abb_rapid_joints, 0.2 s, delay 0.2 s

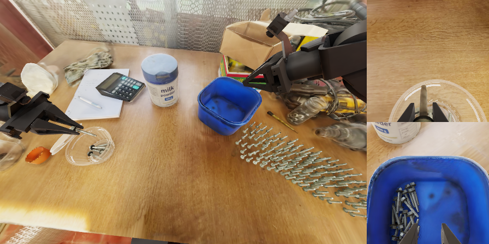R joints -59 57 55 -128 -77 -12 65, 495 -145 197, 42 52 -74, 79 -62 1, 20. L joints 69 -91 -80 108 49 -73 0, 341 311 142, -5 -77 -64, -100 7 0, 15. Torso joints 124. Base. Camera 218 26 410, 52 2 -85, 6 -100 1
T_ROB_R: MoveAbsJ [-59.0,56.5,54.5,-127.8,-77.3,-12.2,65.1], vmax, fine, tool0;
T_ROB_R: g_MoveTo 19.8;
T_ROB_L: MoveAbsJ [68.8,-90.5,-79.9,107.8,48.7,-72.8,-0.5], vmax, fine, tool0;
T_ROB_L: g_MoveTo 14.6;
Set_torso [123.9];
Set_base [0.0,0.0,0.0];

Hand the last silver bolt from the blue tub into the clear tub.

T_ROB_R: MoveAbsJ [-58.4,56.9,54.5,-127.2,-77.5,-11.9,65.1], vmax, fine, tool0;
T_ROB_R: g_MoveTo 19.6;
T_ROB_L: MoveAbsJ [68.8,-92.5,-79.9,107.1,43.4,-74.4,5.0], vmax, fine, tool0;
T_ROB_L: g_MoveTo 0.0;
